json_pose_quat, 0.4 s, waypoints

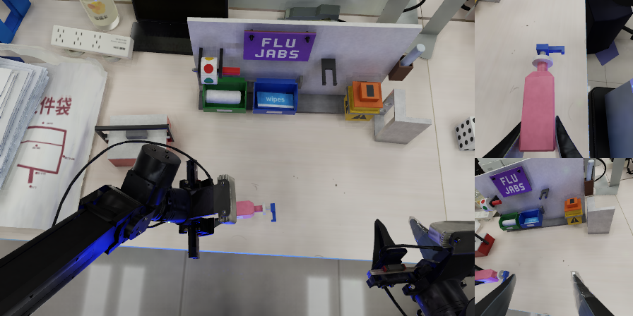R 249 -220 215, 86 24 -45, 13 -96 -26, 59. L 283 34 76, 8 -74 -66, -99 -11 0, 26. Camera 162 13 759, 31 1 -95, 5 -100 1
{"right": {"position": [0.249, -0.220, 0.215], "rotation": [0.146, -0.850, 0.013, -0.505], "gripper": 0.059}, "left": {"position": [0.283, 0.034, 0.076], "rotation": [0.275, 0.679, -0.609, 0.305], "gripper": 0.026}}

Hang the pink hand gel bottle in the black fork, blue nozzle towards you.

{"right": {"position": [0.282, -0.112, 0.232], "rotation": [0.367, -0.794, 0.153, -0.460], "gripper": 0.058}, "left": {"position": [0.345, 0.019, 0.166], "rotation": [0.375, 0.623, -0.544, 0.419], "gripper": 0.014}}
